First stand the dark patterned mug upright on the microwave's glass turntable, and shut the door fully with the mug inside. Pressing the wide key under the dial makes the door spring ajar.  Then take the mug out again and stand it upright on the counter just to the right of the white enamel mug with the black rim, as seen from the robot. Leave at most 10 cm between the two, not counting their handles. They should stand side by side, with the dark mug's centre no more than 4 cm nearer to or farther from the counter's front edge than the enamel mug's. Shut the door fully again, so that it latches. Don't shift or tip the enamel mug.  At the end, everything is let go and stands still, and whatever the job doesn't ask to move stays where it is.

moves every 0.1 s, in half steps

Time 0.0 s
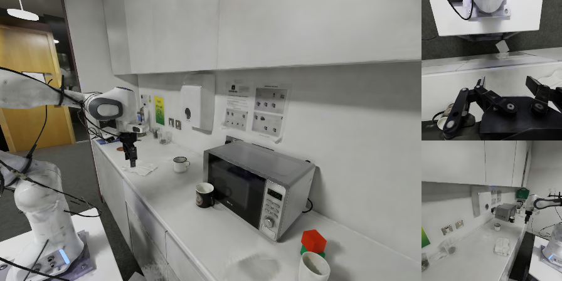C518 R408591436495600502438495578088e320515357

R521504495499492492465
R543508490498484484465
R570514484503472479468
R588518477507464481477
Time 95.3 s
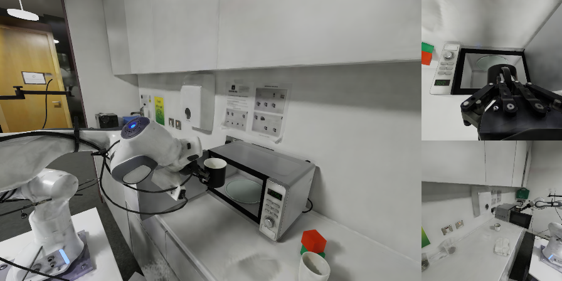C518 R499580397548569555425499566013e358537318

R476402528498504500490
R469376535498508500490
R455376551498512502490
R447388566498516502490
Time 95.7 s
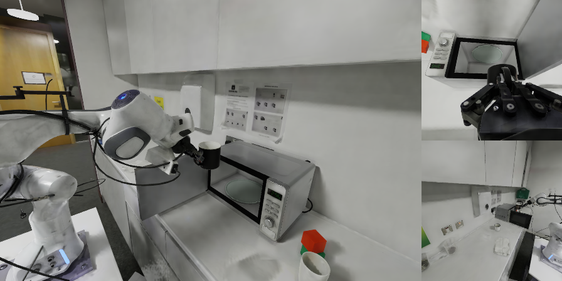C518 R492562404549567555425500566013e353533321

R444430573497516505490
R444468575497516505490
R446496573497516505490
R465508550499514504490
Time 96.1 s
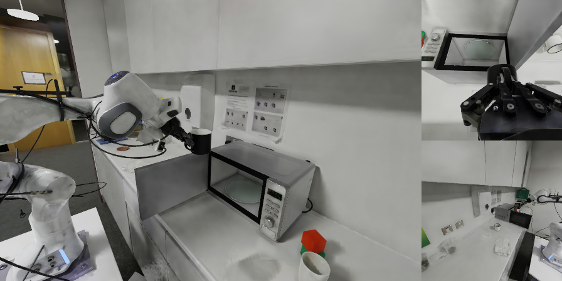C518 R483554415550569552428500569013e348529325

R469506549502516502490
R467502553504516499490
R461498562504516497490
R469498551502514498490
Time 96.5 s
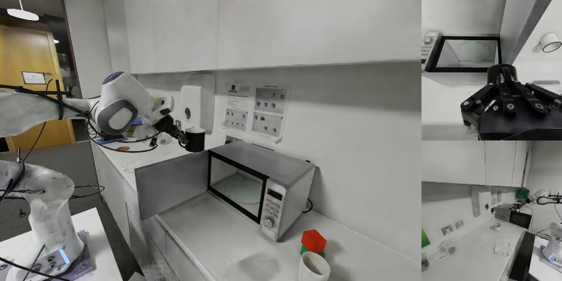C518 R475555425551570550431499572013e344526328

R469500553502514498490
R470498555502516498490
R463496564504516497490
R473496552501514496490
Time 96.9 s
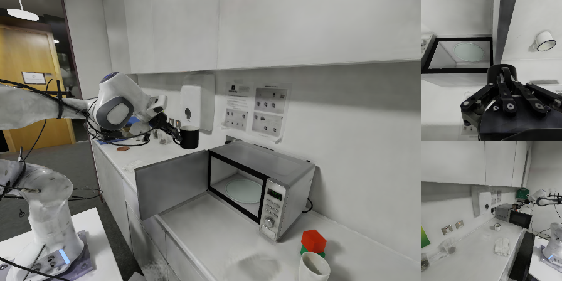C518 R467555434552571548433499575013e341523332

R471496553501514496490
R472496555503516495490
R465494564503516495490
R475494550503514495490
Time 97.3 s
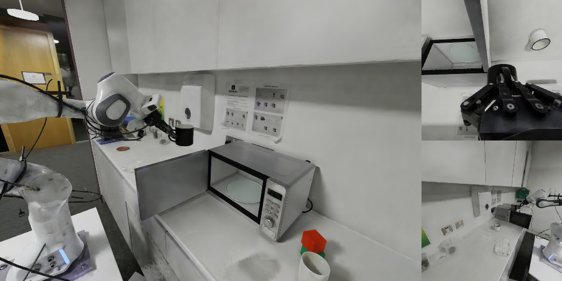C518 R460555444554571545436499577013e338520336

R473494552503514493490
R474492554503514493490
R467492563503516493490
R477492552503514493490
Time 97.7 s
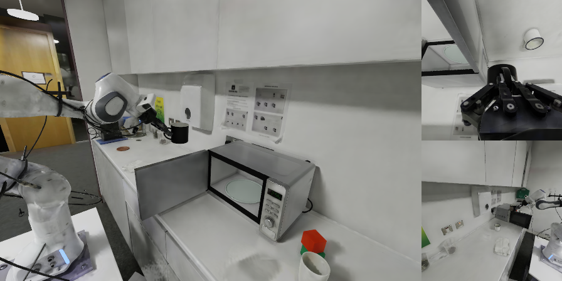C518 R452555453556571543439499580013e336518340

R480500556503514493490
R484508559503514493490
R482516567503514493490
R492512554503512493490
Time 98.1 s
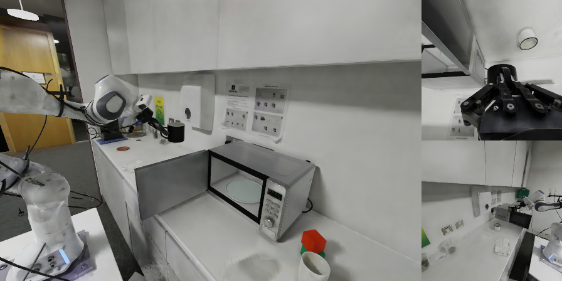C518 R446558463557571541443499582013e335515346

R509530545503510493490
R524546539503508493490
R532564540503508493490
R531552532503508495490
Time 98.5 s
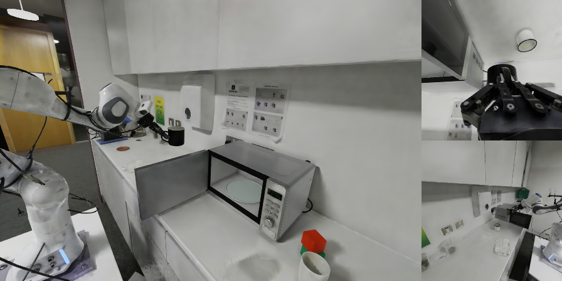C518 R445566469558571539445500583013e336511353

R535558529503506495490
R540560526503504495490
R546568526505504493490
R541554520505504493490
